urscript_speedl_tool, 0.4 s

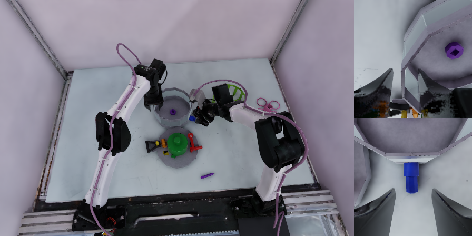R 89 872 500, -66 68 32, 40 -4 92, 47. L -117 849 538, -6 97 22, 99 3 14, 32. Camera 923, -1 87 49, 100 1 0

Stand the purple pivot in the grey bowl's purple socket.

speedl(in_tool([0.013, -0.084, -0.072, 0.13, -0.20, -0.22]), a=5) # right
rq_move(109) # right
speedl(in_tool([0.000, 0.000, 0.000, 0.00, 0.00, 0.00]), a=5) # left
rq_move(154) # left
